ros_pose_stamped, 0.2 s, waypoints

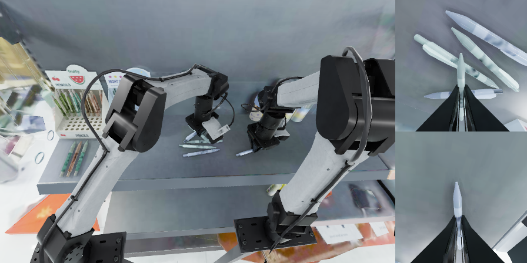R 275 -287 3, 1 2 -100, -97 -26 -1, 9. L 354 -91 16, 1 1 -100, -55 83 0, 9. Camera -84 -1 565, 62 -11 -77, -11 -99 5
right_pose: {position: {x: 0.2751, y: -0.2869, z: 0.0026}, orientation: {x: -0.794, y: 0.608, z: 0.003, w: 0.009}}
right_gripper: {position: 0.0092}
left_pose: {position: {x: 0.3536, y: -0.0909, z: 0.0155}, orientation: {x: -0.290, y: 0.957, z: 0.001, w: 0.008}}
left_gripper: {position: 0.0092}

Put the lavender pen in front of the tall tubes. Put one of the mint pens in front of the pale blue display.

right_pose: {position: {x: 0.2803, y: -0.2883, z: 0.0261}, orientation: {x: -0.794, y: 0.607, z: -0.027, w: 0.027}}
right_gripper: {position: 0.0000}
left_pose: {position: {x: 0.3557, y: -0.0922, z: 0.0481}, orientation: {x: -0.290, y: 0.956, z: -0.022, w: 0.022}}
left_gripper: {position: 0.0000}
